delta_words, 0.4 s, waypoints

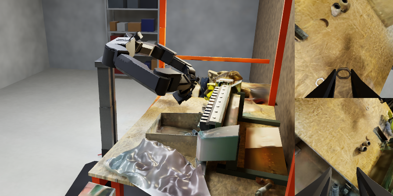R 215 612 1616, 10 79 61, 85 -38 36, 43. L 302 677 1951, -11 79 -60, -86 -38 -35, 26. Base. Camera 797, 0 34 94, 100 0 0

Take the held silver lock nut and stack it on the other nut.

R left 39 down 6 near 80 tipnear 22 cw 4 tipleft 5 open 1 L right 7 down 40 away 53 tipaway 24 cw 3 tipright 5 close 26 B500500500
